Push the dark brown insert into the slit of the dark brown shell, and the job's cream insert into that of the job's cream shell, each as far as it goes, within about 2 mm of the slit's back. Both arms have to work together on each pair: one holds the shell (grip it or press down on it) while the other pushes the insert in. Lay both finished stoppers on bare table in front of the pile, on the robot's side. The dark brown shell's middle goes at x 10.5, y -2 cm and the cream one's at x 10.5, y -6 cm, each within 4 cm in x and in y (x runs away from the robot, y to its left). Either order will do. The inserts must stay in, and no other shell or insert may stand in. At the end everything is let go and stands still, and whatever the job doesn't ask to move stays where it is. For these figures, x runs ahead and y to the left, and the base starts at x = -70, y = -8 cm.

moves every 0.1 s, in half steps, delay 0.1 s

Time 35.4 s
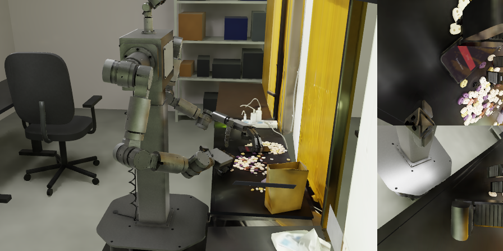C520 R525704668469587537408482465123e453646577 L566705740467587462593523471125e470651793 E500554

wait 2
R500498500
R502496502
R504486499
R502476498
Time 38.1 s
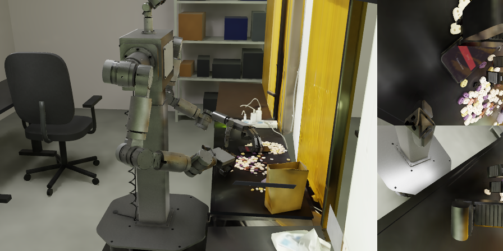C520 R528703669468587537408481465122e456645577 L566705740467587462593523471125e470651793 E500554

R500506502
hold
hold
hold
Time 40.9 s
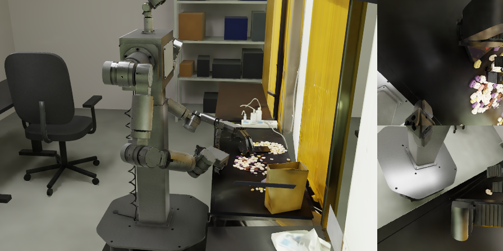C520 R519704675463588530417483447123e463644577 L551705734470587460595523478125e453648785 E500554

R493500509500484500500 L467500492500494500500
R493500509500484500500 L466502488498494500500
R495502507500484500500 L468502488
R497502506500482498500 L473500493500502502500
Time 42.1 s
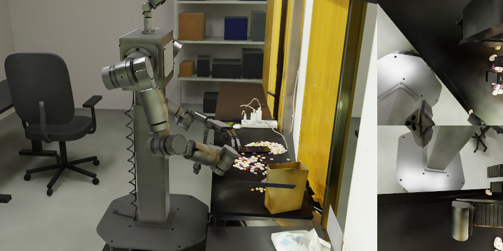C520 R519704678454588514443483420123e484638587 L537705738465587466590522464125e446648795 E500554

R502500500500494500500 L495500507500508500500
hold
hold
hold
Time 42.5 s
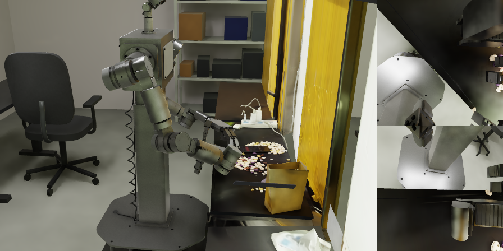C520 R519704678453588512447483417123e487637591 L536705739463587468588522459125e448650799 E500554

hold
R502502500 L500500502
R504502499500498500500 L498500502
R512502496500496500500 L495500505500508500500
R519502493500494498500 L491500507500514500500
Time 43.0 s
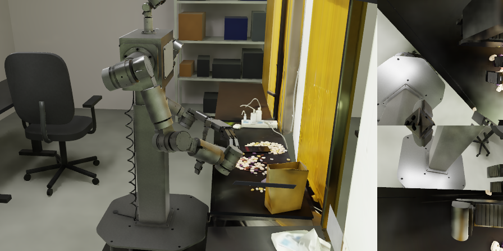C520 R519704678452587511448483416123e489636593 L535705739462587468587523457125e449650801 E500554

R516502496 L489500511500518500500
R510502499 L490500513500522500500
R506502499 L492500513502524500500
Re510494513 L491500511502524500500
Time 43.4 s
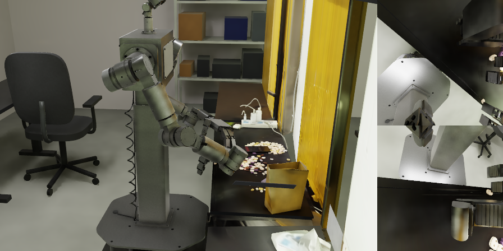C520 R522704677453588510450483415123e493634597 L534705742458587474581523446125e454651807 E500554

Re507496509 L493500509500526498500
L495500507500526498500
L499500506500526500500
L499500504500526500500
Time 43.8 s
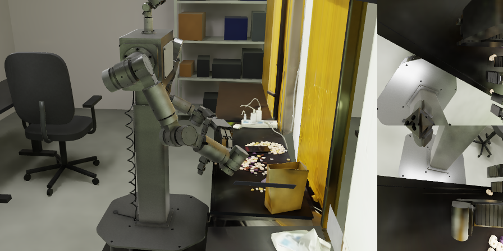C520 R522704677453588510450483415123e494633597 L532705743454587482570523432124e464652813 E500554

L501500504500526500500
L501498504500526500500
L504498503500528500500
L506500501500528500500
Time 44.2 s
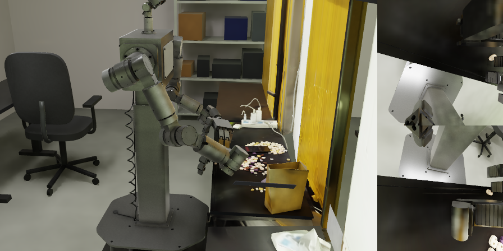C520 R522704677453588510450483415123e494633597 L532705744451587492553523418124e479650815 E500554

L510498501500530500500
L512498502500530500500
L514500502500528500500
L514498498500526500500
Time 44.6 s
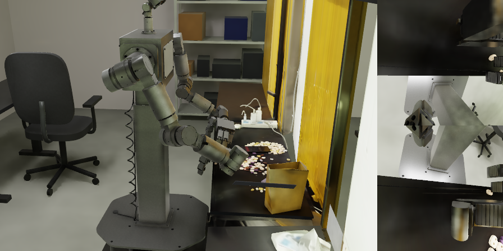C520 R522704677453588510450483415123e494633597 L534705744451587503535522409124e496646813 E500554

L510498499500518500500
L508496499500510500500
hold
hold
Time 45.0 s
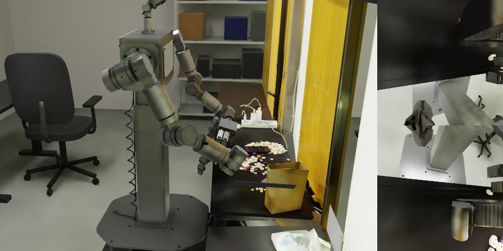C520 R522704677453588510450483415123e494633597 L535705744451587507526523406124e506641810 E500554

hold
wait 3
R500498502e504498503 L502496498
R500496502e502498500 L501494496
R500488500 L500482498
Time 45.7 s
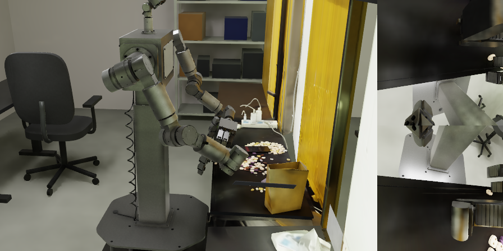C520 R522704677453588510450483415123e494633596 L535704743451587508526523406124e505642810 E500554

R500482500 L500468500
R498476500 L498468498501488492500
R498470500 L496474499500476488500
R488466504501506490500 L485480496503458479500
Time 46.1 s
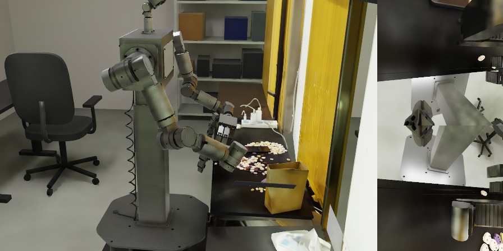C520 R522700677454588510449482416122e491633590 L535698743453588505532523408123e495645814 E500554

R479462507502514482500e427526423 L481482492506444471500
R465478507503520477500e406534431 L478488485509440473500
R465494511502522469500 L483494478513438476500
R467512510499520476500 L486498472515442478500
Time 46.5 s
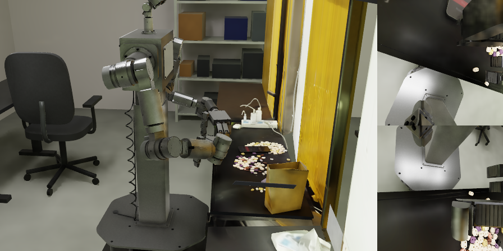C520 R518694679469594515438493422122e478638578 L532695740472596496569517430123e461651817 E500554

R473522509500516482500 L482506472516444480500
R484528504501508492500 L488516483507468491500e417468420
R492528503 L491528493500490502500
R498520502 L502526500
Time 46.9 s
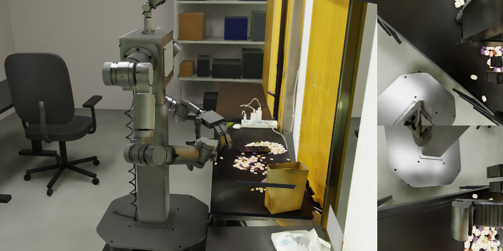C520 R513699680481597517431499427122e466643576 L529697736484599497588513455123e437645802 E500554

R498512502e490512515 L500518498
R500506500e491508511 L500508500
hold
hold
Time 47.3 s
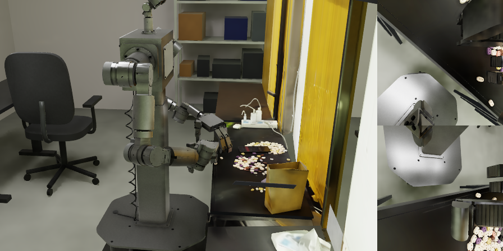C520 R514701680482597517431500428122e464644579 L529701736484599497588514455123e437645800 E500554

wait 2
R498504500 L502502498
R500508500 L505504495
R500518500 L509510491
R500526500 L511514491
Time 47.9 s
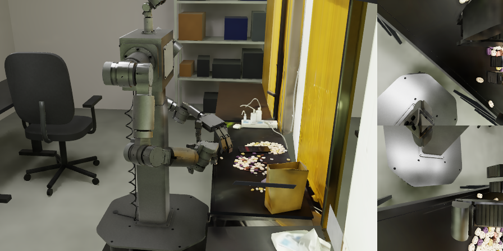C520 R514703680482597517431500427122e464645580 L530701735484599498589513456123e438646800 E500554

R498524500 L507516493
R500518500 L503516496
R500512500 L502514498
R502508502 L500510500
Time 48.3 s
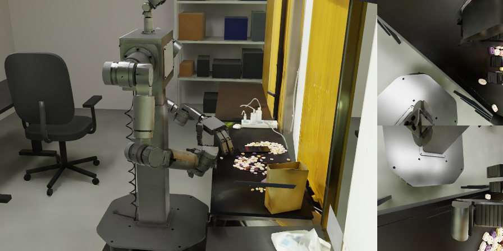C520 R514708680481597517431499427122e464646583 L531705734484599498589513455123e440646798 E500554

R506504499 L500508500
R508502497 L500508500
R510500499 L500508500
R510500499 L500510500
